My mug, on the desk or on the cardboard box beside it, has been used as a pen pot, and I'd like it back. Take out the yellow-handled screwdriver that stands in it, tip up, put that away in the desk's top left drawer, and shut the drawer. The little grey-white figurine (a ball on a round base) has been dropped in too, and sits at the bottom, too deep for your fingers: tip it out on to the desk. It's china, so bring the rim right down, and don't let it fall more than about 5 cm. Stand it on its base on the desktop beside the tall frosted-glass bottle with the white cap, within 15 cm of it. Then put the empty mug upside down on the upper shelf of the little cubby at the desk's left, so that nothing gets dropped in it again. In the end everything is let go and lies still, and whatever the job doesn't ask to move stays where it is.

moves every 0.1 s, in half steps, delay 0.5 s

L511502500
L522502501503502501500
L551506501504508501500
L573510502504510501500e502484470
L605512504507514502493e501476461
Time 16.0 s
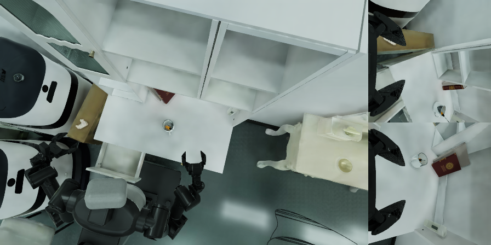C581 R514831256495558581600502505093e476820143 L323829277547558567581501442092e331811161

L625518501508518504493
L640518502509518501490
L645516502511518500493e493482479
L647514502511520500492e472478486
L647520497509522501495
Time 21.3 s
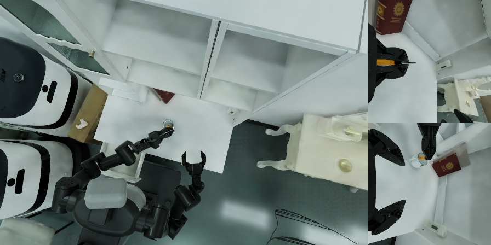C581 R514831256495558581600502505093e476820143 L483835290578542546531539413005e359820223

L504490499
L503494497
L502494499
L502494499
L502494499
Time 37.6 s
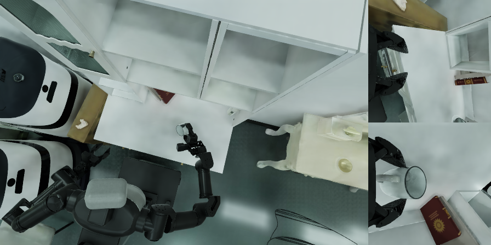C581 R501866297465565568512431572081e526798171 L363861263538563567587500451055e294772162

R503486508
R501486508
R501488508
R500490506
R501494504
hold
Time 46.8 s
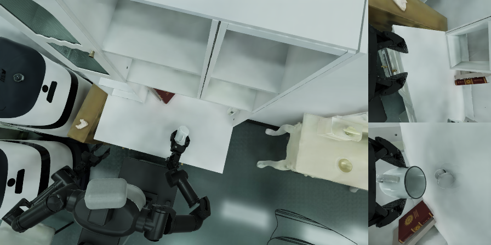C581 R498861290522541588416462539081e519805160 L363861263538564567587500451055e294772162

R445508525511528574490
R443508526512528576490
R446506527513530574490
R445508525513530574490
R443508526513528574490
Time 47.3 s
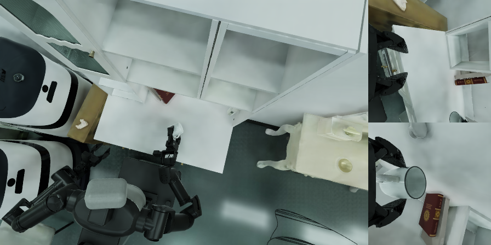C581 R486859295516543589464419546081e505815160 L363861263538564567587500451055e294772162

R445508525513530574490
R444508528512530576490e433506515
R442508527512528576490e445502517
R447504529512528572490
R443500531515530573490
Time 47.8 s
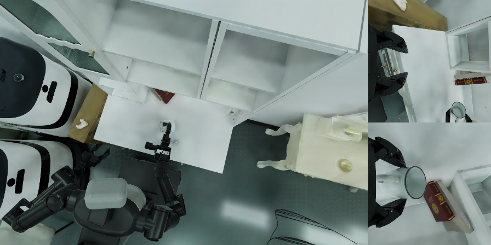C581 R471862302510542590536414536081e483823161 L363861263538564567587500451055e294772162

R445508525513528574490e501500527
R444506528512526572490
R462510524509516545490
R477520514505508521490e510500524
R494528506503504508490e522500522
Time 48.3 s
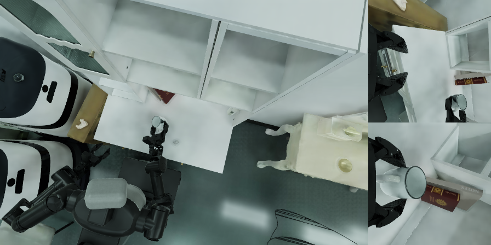C581 R456864309507538592590457511081e466824164 L363861263538564567587500451055e294772162

R496528506
R496520506
R497514503
R496502506503500501514e532498519
R496498506503500501512e541498522
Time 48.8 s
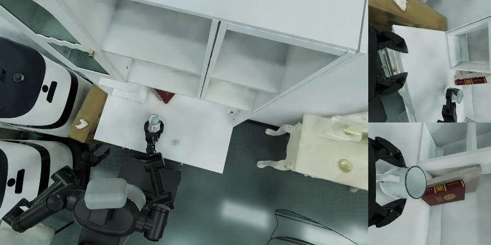C581 R446869313507534594600499493081e466825170 L363861263538564567587500451055e294772162

R495498504501498497510
R494500500500498500506
hold
hold
hold
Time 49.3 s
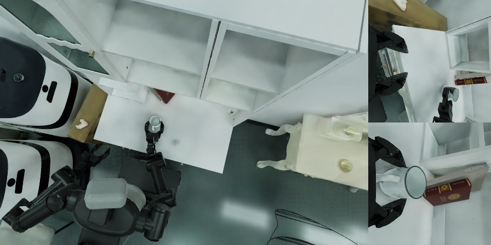C581 R447874313508533594600500492084e470824173 L363861263538564567587500451055e294772162

hold
R500494494
R498488488
R497476467
R496466453e549496466
R495454443e558494461
R491446438
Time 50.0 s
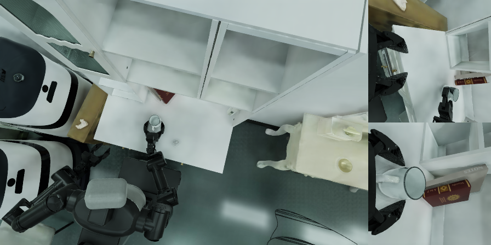C581 R446873313507533594600499493092e473824174 L363861263538564567587500451055e294772162

R495448438502490495500
R506462439500480489500
R526478448503460473494
R539488455506442462494
R551500463503438454491
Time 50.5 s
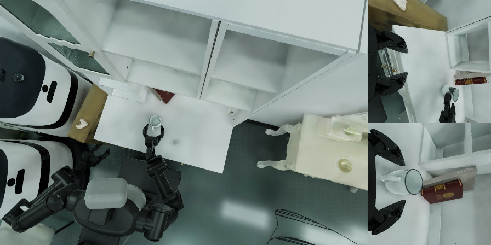C581 R446864304507533594600499493092e483823167 L363861263538564567587500451055e294772162

R545494472503438454494
R542494475501438455493
R542500475499438456495
R545502476496438457493e560434528
R550506478493438456494e545446531
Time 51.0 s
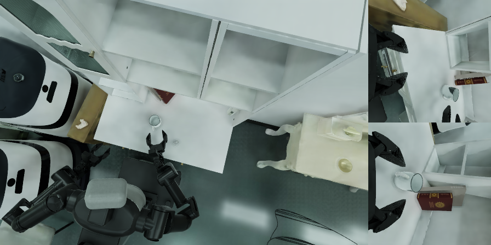C581 R451858290482532593594478526088e506814158 L363861263538564567587500451055e294772162

R555506483490440459492
R561508485487440462494
R569516484478440467490
R580522487470442470492
R590530492459454480487
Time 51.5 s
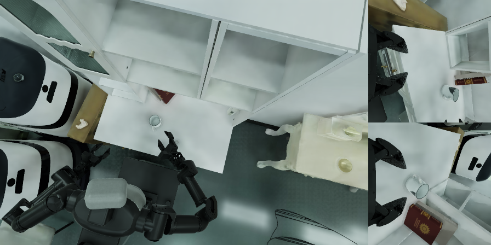C581 R460859282447548570549451572079e529795164 L363861263538564567587500451055e294772162

R595540494451466487490
R584540498455484492488
R567534504462498494492
R545524501473502497494
R527514503484502497500
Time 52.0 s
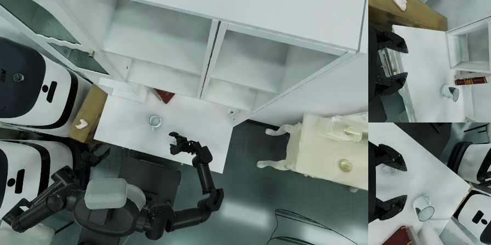C581 R476864273437575520487464592066e531790181 L363861263538564567587500451055e294772162

R513506502493502498500
R503502503
hold
hold
R496508499
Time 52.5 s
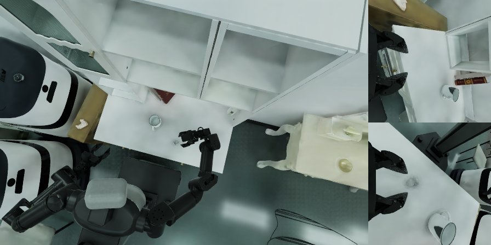C581 R492872271440579487474497597053e519791205 L363861263538564567587500451055e294772162

R490514497
R481524494500498500494
R475532490498498501494
R473534488498500501493
R475534490498500501495
R482526490498500501495
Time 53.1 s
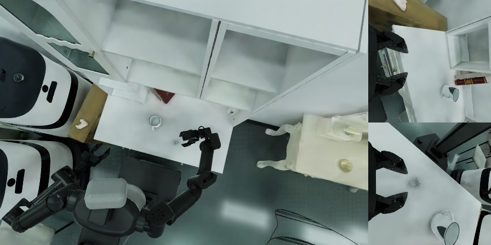C581 R493873271441579486475499597052e517791207 L363861263538564567587500451055e294772162

R485520493
R494512494500500500470
R494508496500500500471
R497506497500500500479
R499504496500500500492
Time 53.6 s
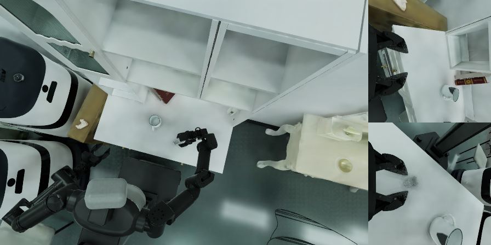C581 R488880270441579486475499597045e515793208 L363861263538564567587500451055e294772162

R499504496498500501492
R501504496498500501492
R501504496
R499504496
R499504496
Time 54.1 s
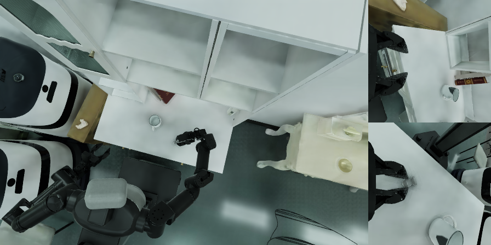C581 R486881270441579486475498597024e514794208 L363861263538564567587500451055e294772162

R501504496
R501504496
R499504496
R499502496
R501502496
R501504497
R501504497
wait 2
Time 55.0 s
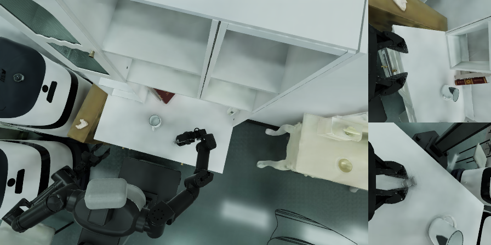C581 R486881270440579486475498597024e514794208 L363861263538564567587500451055e294772162

hold
R501494497
R501486497
R512468504505500496490
R523450517511500494490
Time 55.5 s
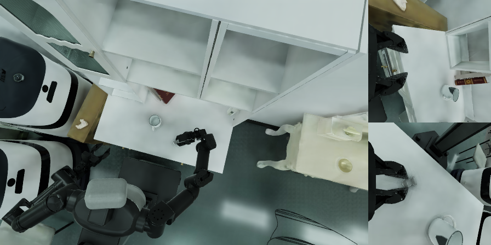C581 R486881270440579486475498597024e514794208 L363861263538564567587500451055e294772162

R554450534522502484490
R578462547530502477490
R589466549535502473490 L508498504
R588466552536500470490 L517498505502500499500
R588466552535498467490 L540494511505498496500
R588470552536498464490 L558492516507498495500
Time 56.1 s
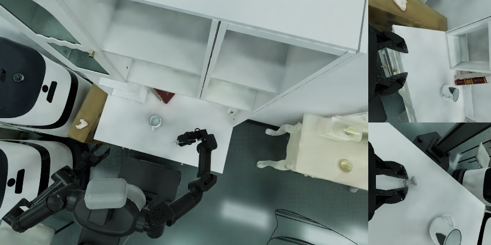C581 R491876270444582489475497597023e520792202 L363861263538564567587500451055e294772162

R586472553537498462490 L584488522510498492509
R589480547537496460490 L600486526512498492509
R583486545534492458490 L612486529513496489513
R585490544534494457490 L613486533513496489509e568598508
R583496545533494455490 L614488530514496491511e579596506
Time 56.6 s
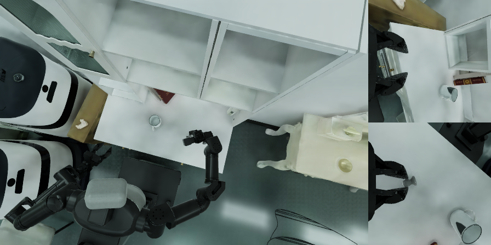C581 R514871282470594515472476593023e530785193 L367861265537562569588501452055e296777164

R582504541530494453490 L612486531514494491508
R582508539528494454490e488528491 L616488529513496489510
R580512540527496457490e481536500 L614488530513496489507
R577516539526498459490 L614488530512496492510
R577518539524498460490 L614488528512496492508
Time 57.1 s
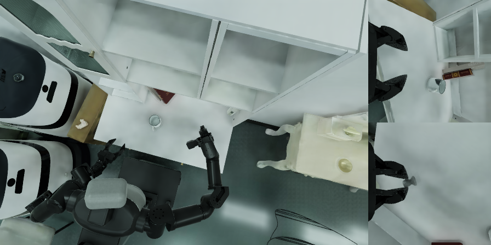C581 R540868294507589545455463581023e535782186 L391858273538551577589502455069e306796168

R564518531518498466490 L608492530512498492510e590546528
R555516523512500475490 L600498533512498492507
R538506518509500484490 L579510538507498495505
R524498515507500489490 L563524540503498497500
R513490512504500494490 L542530542e531516559
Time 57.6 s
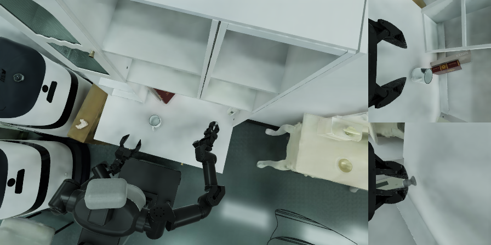C581 R562870305539564566436467569023e531788185 L418855281536538585592501460083e327815173

R503490509 L535536541e521512565
R501488510 L522524533
R501488508 L515516520
R501488508 L511506507
R501488508 L506502500e495500515
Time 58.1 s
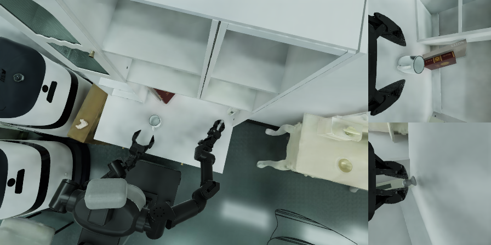C581 R572874309548550572430474566023e524795191 L437857291536531588593499462091e345823182

R502492506 L504500499e492500513
R501494504
hold
hold
hold
